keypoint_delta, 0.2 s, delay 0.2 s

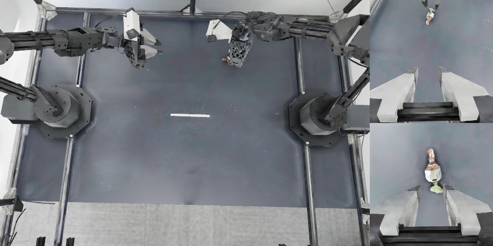R 194 853 450, 1 100 -1, 25 1 97, 30. L -87 758 426, 85 51 11, 12 0 -99, 27. Camera 899, 1 98 22, 100 -1 0

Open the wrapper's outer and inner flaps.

R495499500497500497499499506 L500500500501500496500500504
